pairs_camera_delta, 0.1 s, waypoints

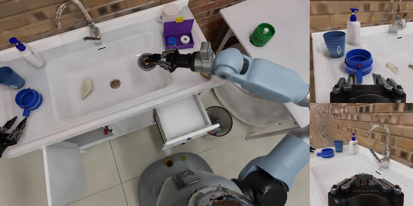R -27 -176 686, -92 -15 36, 26 -92 28, 13. L -561 66 725, 8 -72 69, 100 9 -3, 41. Camera 1339, 0 -30 -95

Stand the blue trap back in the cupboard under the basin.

R: position x=+0 y=-1 z=+1 rotation rx=-0.4 ry=+0.0 rz=-0.1 grip=-13 | L: position x=-13 y=+4 z=+1 rotation rx=+0.1 ry=-0.2 rz=-0.1 grip=-1
